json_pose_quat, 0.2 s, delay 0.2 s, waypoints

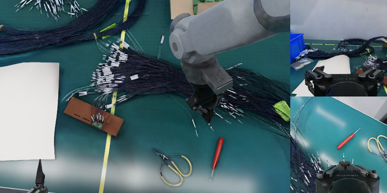R 319 -244 51, -40 -12 -91, -29 96 0, 2. L 300 219 166, 95 -16 -28, -16 -99 -1, 102. Camera 139 -37 970, 29 -6 -95, -21 -98 0
{"right": {"position": [0.319, -0.244, 0.051], "rotation": [0.214, 0.145, -0.965, 0.031], "gripper": 0.002}, "left": {"position": [0.300, 0.219, 0.166], "rotation": [0.047, 0.798, -0.068, 0.597], "gripper": 0.102}}

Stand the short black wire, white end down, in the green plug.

{"right": {"position": [0.319, -0.234, 0.054], "rotation": [0.193, 0.157, -0.968, 0.016], "gripper": 0.000}}
